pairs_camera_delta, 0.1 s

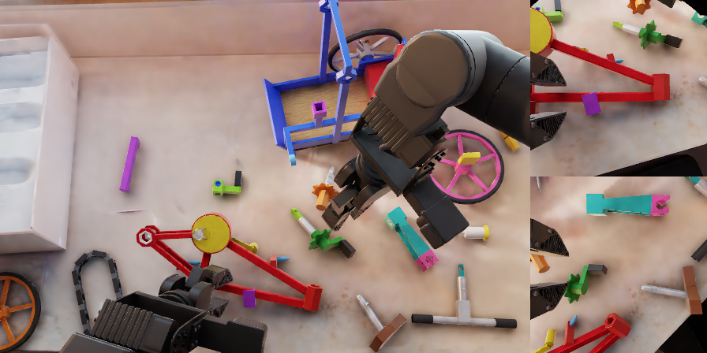R 113 62 856, -15 45 88, -80 46 -38, 32. L -67 172 864, 29 0 96, -19 98 6, 33. Camera 909, -6 -33 -94

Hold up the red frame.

R: position x=+0 y=+0 z=+0 rotation rx=+0.0 ry=+0.0 rz=-0.1 grip=+1 | L: position x=+3 y=+0 z=+6 rotation rx=+0.1 ry=+0.0 rz=+0.2 grip=-1
